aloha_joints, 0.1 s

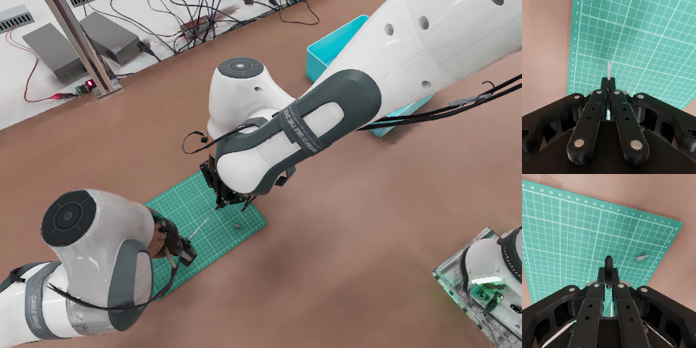R joints 33 29 8 -116 20 150 97, 454 -99 65, -8 25 -96, -96 -28 1, 9. L joints -54 31 4 -117 -26 160 -135, 416 17 60, 8 -26 -96, 96 29 0, 2. Camera 153 -4 764, 39 -26 -88, -55 -84 0
[-0.951, 0.536, 0.078, -2.039, -0.453, 2.793, -2.351, 0.02, 0.568, 0.511, 0.133, -2.031, 0.345, 2.612, 1.698, 0.10]

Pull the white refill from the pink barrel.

[-0.954, 0.379, 0.051, -2.258, -0.476, 2.845, -2.281, 0.00, 0.649, 0.440, 0.124, -2.129, 0.347, 2.678, 1.835, 0.00]
